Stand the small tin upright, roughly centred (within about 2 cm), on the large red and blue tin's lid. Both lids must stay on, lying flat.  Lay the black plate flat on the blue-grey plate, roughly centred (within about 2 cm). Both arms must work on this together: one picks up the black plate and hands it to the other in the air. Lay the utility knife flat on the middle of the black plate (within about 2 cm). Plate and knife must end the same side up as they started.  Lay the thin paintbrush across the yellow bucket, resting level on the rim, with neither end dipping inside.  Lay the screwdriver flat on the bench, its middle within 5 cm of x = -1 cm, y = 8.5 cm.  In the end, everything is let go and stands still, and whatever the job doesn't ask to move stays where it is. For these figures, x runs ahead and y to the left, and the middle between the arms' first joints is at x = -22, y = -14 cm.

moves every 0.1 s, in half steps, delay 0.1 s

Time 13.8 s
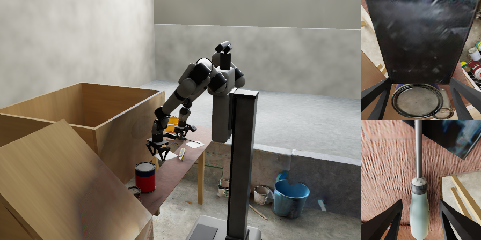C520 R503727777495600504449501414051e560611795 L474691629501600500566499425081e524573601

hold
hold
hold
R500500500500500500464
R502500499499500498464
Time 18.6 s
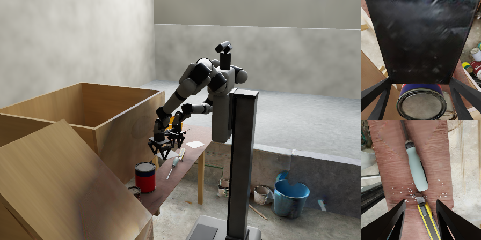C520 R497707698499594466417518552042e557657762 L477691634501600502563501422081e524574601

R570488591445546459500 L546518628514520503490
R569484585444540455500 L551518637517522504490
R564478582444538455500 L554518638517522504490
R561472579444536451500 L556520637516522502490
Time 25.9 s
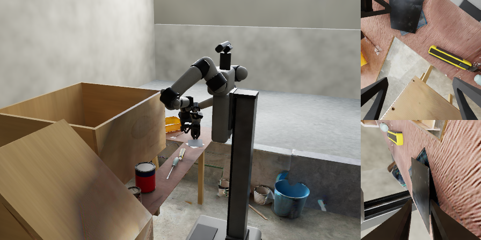C520 R527723766496546411502589546025e586641788 L509688728498594534519534408089e490608630

R484448553512496508500
R478412560524490517500
R460438556544478530500
R458490551558472533500
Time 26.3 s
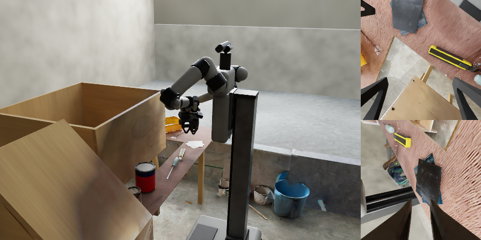C520 R522713776496554416491583555025e586633793 L509688728498594534519534408089e490608630

R453516533559464535500
R453520529557460531500
R445514536560456528500
R437508537560454526500
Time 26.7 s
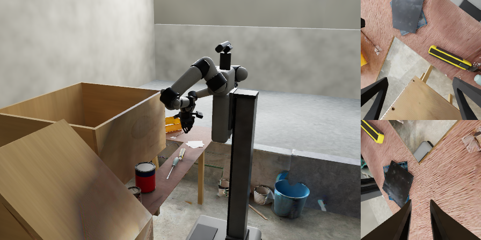C520 R514715784499583444458551575025e586629795 L509688728498594534519534408089e490608630

R429502538558450522500
R430502536557450519500
R436498529548456513500
R443498529540462510500
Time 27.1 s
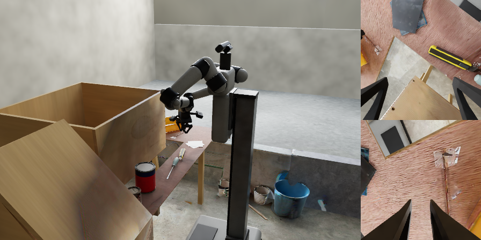C520 R503718791502598481428515567025e580629795 L509688728498594534519534408089e490608630

R459498522528474506500
R475498512518484502500
R490498506509492501500
R494498502
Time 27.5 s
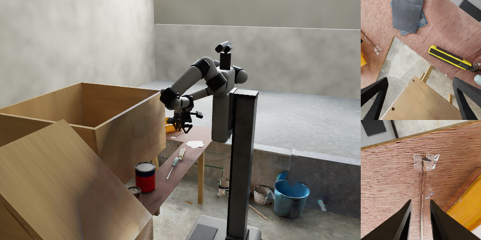C520 R496718794500600499417501555025e575630794 L509688728498594534519534408089e490608630

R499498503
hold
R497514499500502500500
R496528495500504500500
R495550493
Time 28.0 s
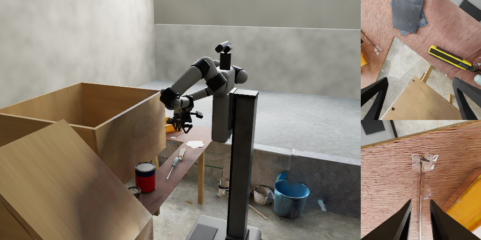C520 R495719795500600500417500555025e575631794 L509688728498594534519534408089e490608630

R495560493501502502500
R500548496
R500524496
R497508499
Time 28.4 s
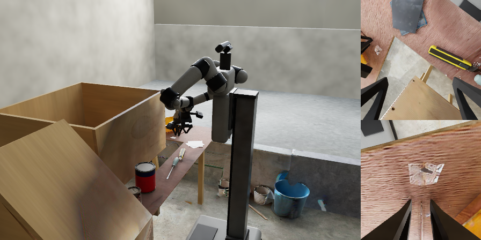C520 R495728793501600499418501557025e573636791 L509688728498594534519534408089e490608630

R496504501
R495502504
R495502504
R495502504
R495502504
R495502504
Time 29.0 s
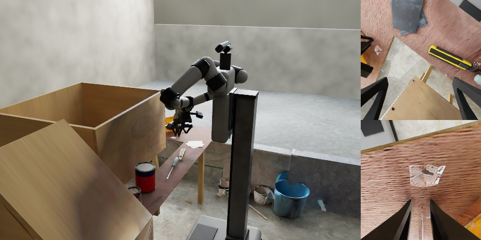C520 R495728793501600499417501556025e573636790 L509688728498594534519534408089e490608630

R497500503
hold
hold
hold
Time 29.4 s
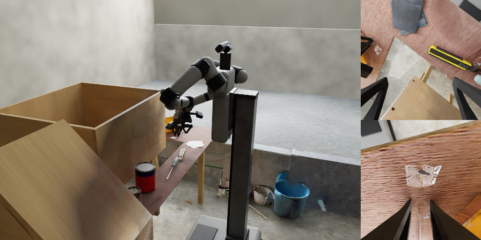C520 R494728794499600500417500556025e573636791 L509688728498594534519534408089e490608630

hold
R500488500
R502476499
R505448502
R514428509
R546426540
R576438569
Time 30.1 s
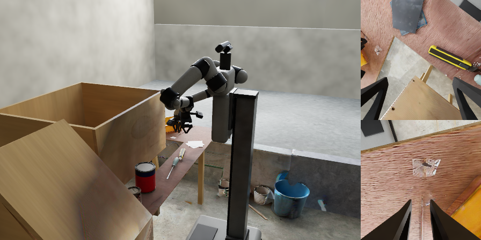C520 R496719794499600499417500556025e576630794 L509688728498594534519534408089e490608630

R592462604503500497500
R599486605
R582512610500498496500
R566526625
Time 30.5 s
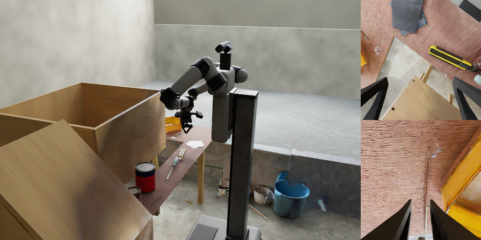C520 R511712811499600499416500554025e585615799 L509688728498594534519534408089e490608630

R546546600501500497500
R528560566
R511568522
R505566496
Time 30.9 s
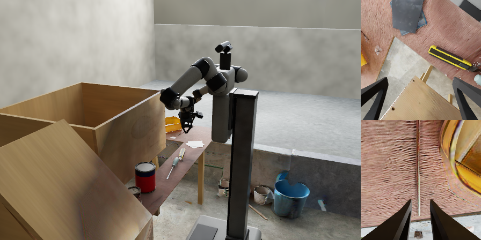C520 R519721831500600502416499554025e586617799 L509688728498594534519534408089e490608630

R499544486e486530491
R497522493e488514496
R500508500
R497506499
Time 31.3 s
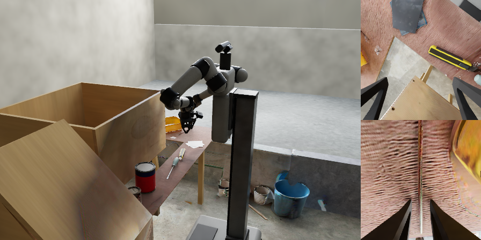C520 R519728830500600500416500554025e584624797 L509688728498594534519534408089e490608630

R499506498
R499506498
R499506498
R500506496
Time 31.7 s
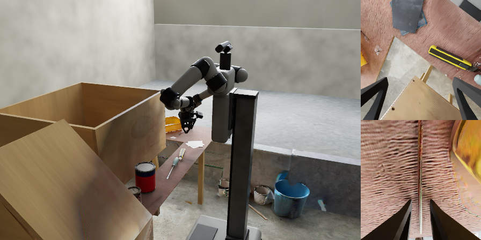C520 R519728830500600500416501554024e583624797 L509688728498594534519534408089e490608630

R500508496
R499506496
R499506498
R499506496
R500506496
R500506496
R499506496
R499506496
R500506496
R500506496500500500475
R499506496500500500475
R501506497498500501487
R500500500
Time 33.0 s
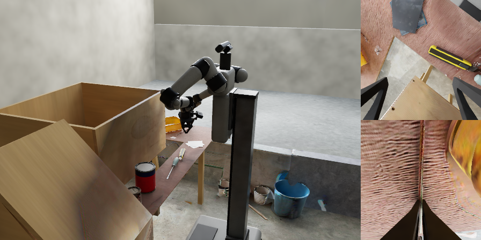C520 R518728831500600500415500553003e583624797 L509688728498594534519534408089e490608630

R500500500
hold
hold
R501490497
R501480497
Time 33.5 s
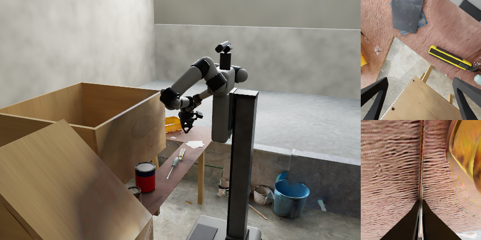C520 R518728831499600500415500553003e584623797 L509688728498594534519534408089e490608630

R500456500
R501436504
R506410500501504497497
R504386499504510499497
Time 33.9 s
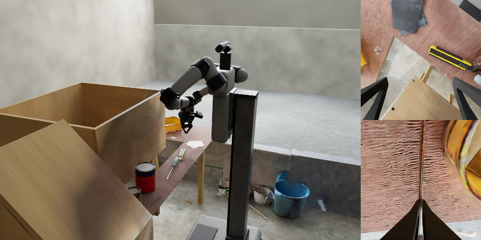C520 R519720829500600498416501554003e585617799 L509688728498594534519534408089e490608630

R470386499504528500497
R441398502504546499497
R399450494498548501497
R363492491495542504497
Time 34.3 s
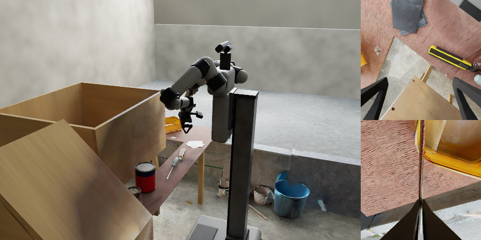C520 R513701831502600502431500572003e583607800 L509688728498594534519534408089e490608630

R367528496495536504497
R382540490495532504497
R431546484494516502497
R467540483494504502497
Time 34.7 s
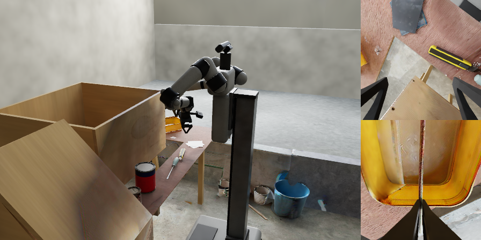C520 R491706832500600501451499587003e566625796 L509688728498594534519534408089e490608630

R493524494
R503514503
R499502503
hold
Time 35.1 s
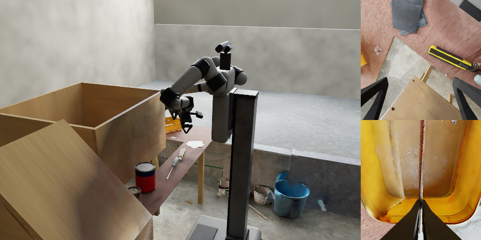C520 R489710830500600499451501587003e562628793 L509688728498594534519534408089e490608630

hold
hold
R499500503502500499523 L499506498497494497463
R498500501502500499523 L499512496496488495463
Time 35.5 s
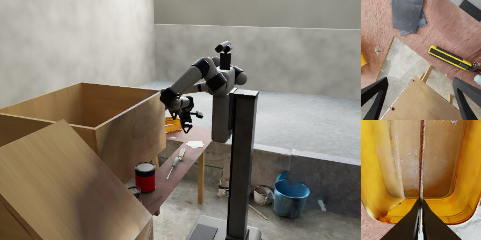C520 R489710830500600499451501587005e562628793 L508688728498594534519534408083e490609630

R498470501500500500518 L496526491492472490476
R498440501 L497540486488460485500
R501418502 L498554484484444481500
R501414504 L499560481483436479500
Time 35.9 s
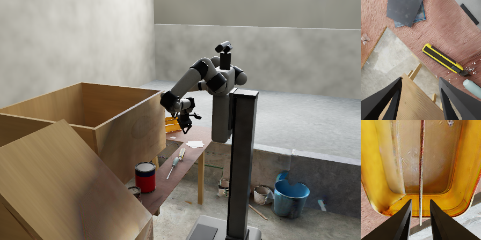C520 R488704830500600500451500587025e563626795 L506693725496596528541527413051e491615632

R504450500 L503566480481432479500
R505484496 L503566480482430481500
R505500492 L504564483483430483500
R506504489 L504564483482430486500
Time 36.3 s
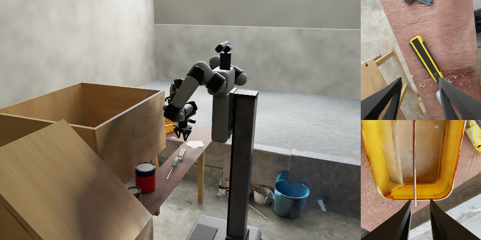C520 R487694832498600502451497587025e564620797 L504705721497599513581510442051e495632638

R505502492 L506556487486440491500
R505502492 L507548491489450494500
R505502492 L507532495492464495500
R505502492 L500522494491474499500e482496531
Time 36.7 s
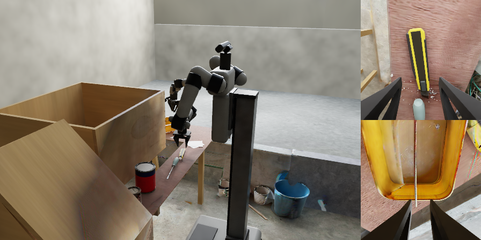C520 R487694832499600502451498587025e564620797 L505716718501600504597500476051e501645643

R505502492 L496502501494484502500e484492525
R505502492 L486494508499492503500
R504502494 L491496505
R503500497 L497500503
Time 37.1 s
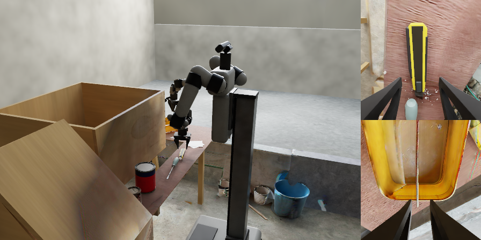C520 R488695831499600501451499587025e565620797 L505718717500600500599500485051e499644647

L503500503
L503502503
L503502503
L501500504
L501500504
L503502503
L503502503
L503502503
L501500504
L502512506
L502524506
L502542506
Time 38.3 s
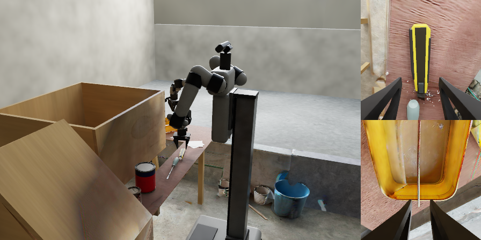C520 R488695831499600500451499587025e565620797 L504719717500600500599500485051e499644647

L500552506
L501540504
L503522503
L505508502
